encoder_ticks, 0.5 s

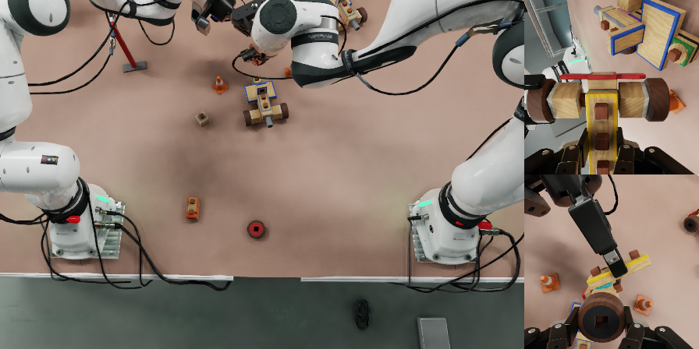R joints 15 20 45 -113 -51 136 65, 401 7 213, 44 9 -89, 44 -89 12, 52. L joints -1 47 -35 -92 -49 116 -125, 479 16 173, -47 -80 -37, 49 11 -87, 31. Camera -264 -1 1123, 31 1 -95, 1 -100 0
2221,2278,2565,757,1465,3599,2785,52,2037,2587,1646,998,1493,3366,625,31

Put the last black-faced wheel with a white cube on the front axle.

2223,2286,2559,758,1456,3604,2789,12,2037,2584,1645,996,1492,3367,623,0
